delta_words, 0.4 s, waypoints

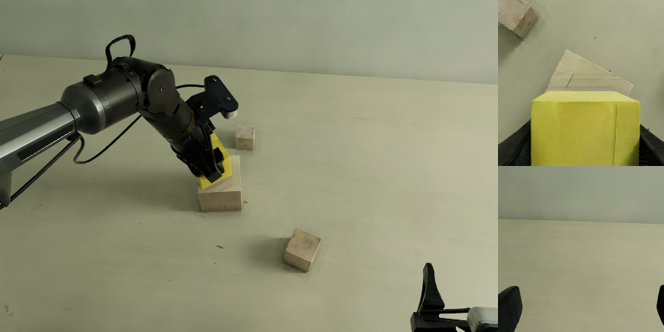R 286 503 160, 14 22 97, 99 -8 -13, 100. L -70 560 389, 29 95 15, 50 -2 -87, 59. Camera 702, 0 83 55, 100 0 0

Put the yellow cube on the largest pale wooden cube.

L right 7 up 1 away 5 ccw 1 close 40
